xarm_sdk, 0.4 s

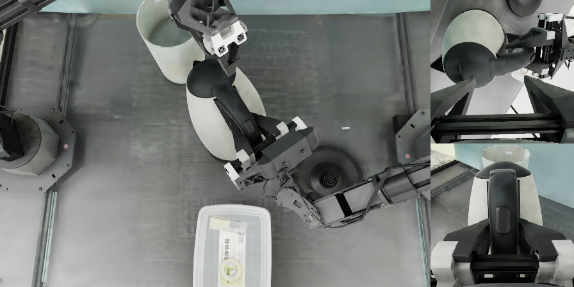R 17 -18 212, 79 57 -23, 58 -81 -1, 20. L 91 21 310, -36 -28 -89, -73 -51 46, 64. Camera -167 -3 804, 23 5 -97, 2 -100 -5
right.set_servo_cartesian([16.8, -17.5, 212.2, -178.6, -76.6, 34.3])
right.set_gripper_position(261)
left.set_servo_cartesian([90.6, 21.1, 310.1, 152.7, -0.9, -54.4])
left.set_gripper_position(850)

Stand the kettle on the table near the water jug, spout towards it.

right.set_servo_cartesian([19.4, -17.6, 202.7, -183.9, -76.3, 39.1])
right.set_gripper_position(0)
left.set_servo_cartesian([90.5, 20.8, 310.2, 152.7, -0.9, -54.4])
